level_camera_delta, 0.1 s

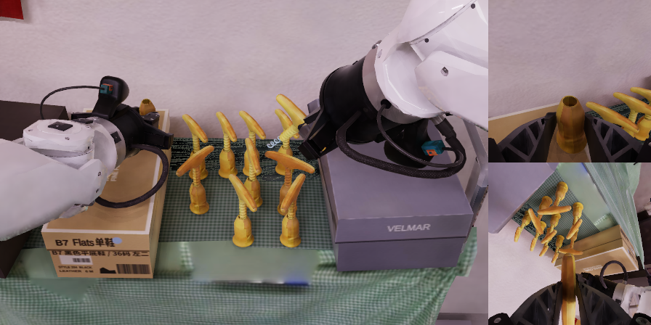R 62 429 499, -41 77 49, -65 13 -75, 13. L -156 576 694, 26 41 88, 95 4 -30, 29. Camera 728, -1 70 72, 100 2 0

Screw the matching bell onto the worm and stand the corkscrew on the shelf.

R499495493487524513487 L531477469512506512471
